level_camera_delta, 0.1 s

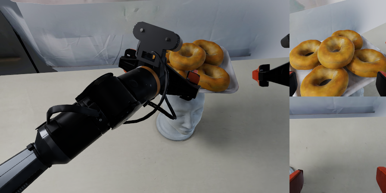R 359 442 422, -6 71 70, 100 0 9, 99. L 56 335 340, 46 43 78, 86 0 -50, 99. Camera 727, 0 79 61, 100 0 0

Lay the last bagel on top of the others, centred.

done
